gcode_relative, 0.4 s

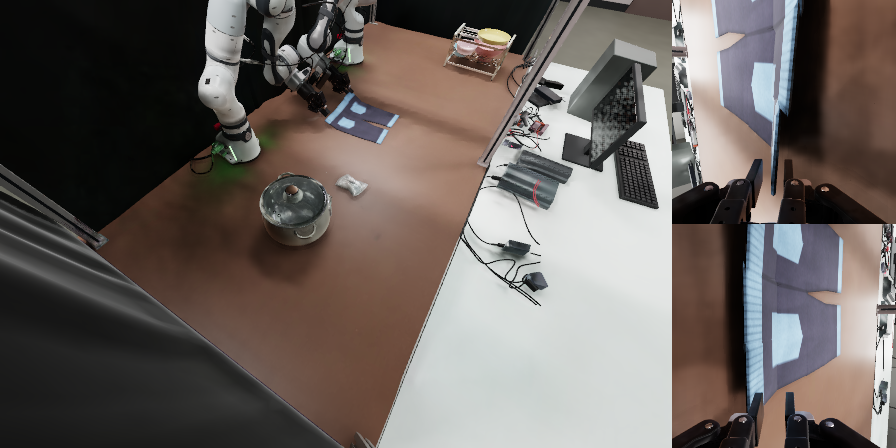R 202 -124 62, 81 5 -59, 59 3 81, 21. L 204 119 47, 80 13 -59, -59 -2 -81, 22. Camera 872 -1143 881, -28 47 -83, 86 52 0

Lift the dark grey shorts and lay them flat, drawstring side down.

T1 G91 G1 X0.1 Y-1.3 Z2.4 A-0.4 B-0.3 C0.0 S34.3
T2 G91 G1 X0.0 Y0.0 Z0.0 A0.0 B0.0 C0.0 S34.1
